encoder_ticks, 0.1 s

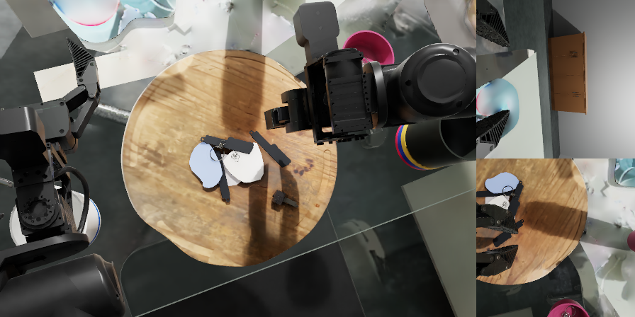R joints -44 -41 88 -109 -125 4 -71, 295 -94 95, 11 0 -99, -17 -99 -2, 20. L joints 20 8 1 -108 5 7 -5, 485 232 219, 96 -11 -24, -12 -99 -1, 95. Camera 203 141 867, 7 -18 -98, -32 -94 15
1552,1581,3046,810,630,2092,1236,20,2280,2135,2060,817,2105,2128,1989,95

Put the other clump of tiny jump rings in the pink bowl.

1577,1640,3050,813,650,2028,1202,19,2280,2135,2060,817,2105,2128,1989,95
